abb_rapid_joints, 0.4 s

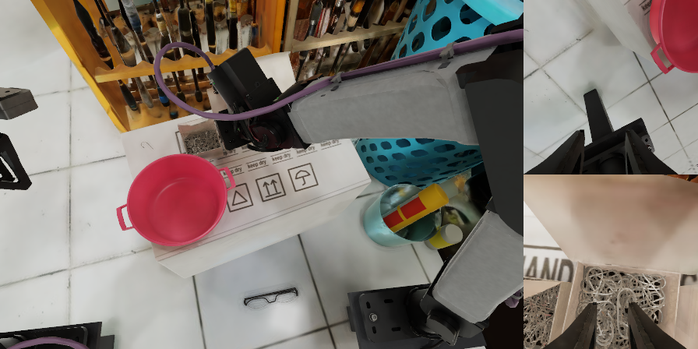R joints 41 111 62 -6 13 16, 371 -33 54, 57 22 -79, 36 -93 0, 20. L joints -1 83 71 -84 14 23, 215 267 174, -11 -23 -97, -38 -89 26, 27. Camera 25 -19 539, 42 -10 -90, -11 -99 6
T_ROB_R: MoveAbsJ [41.3,110.7,62.4,-5.6,12.6,16.1], vmax, fine, tool0;
T_ROB_R: g_MoveTo 20.1;
T_ROB_L: MoveAbsJ [-1.0,83.3,71.0,-83.9,13.6,22.8], vmax, fine, tool0;
T_ROB_L: g_MoveTo 27.2;

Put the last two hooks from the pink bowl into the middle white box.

T_ROB_R: MoveAbsJ [41.8,103.8,62.6,-12.4,13.2,16.7], vmax, fine, tool0;
T_ROB_R: g_MoveTo 19.0;
T_ROB_L: g_MoveTo 28.1;
